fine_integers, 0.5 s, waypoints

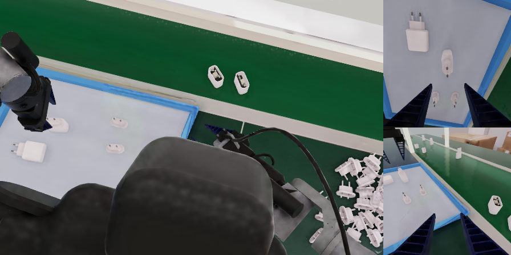R 315 18 124, 48 81 -33, 86 -51 0, 46. L 267 382 124, 0 -1 -100, 98 19 0, 58. Camera 34 -34 1167, 27 7 -96, 26 -97 0
31451,1821,12358,-18924,-10750,-13402,4556,26654,38217,12361,19913,24179,-131,5804

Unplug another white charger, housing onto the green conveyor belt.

30884,2171,12473,-18853,-10835,-13364,4640,26324,39102,10208,19823,24326,-91,5800
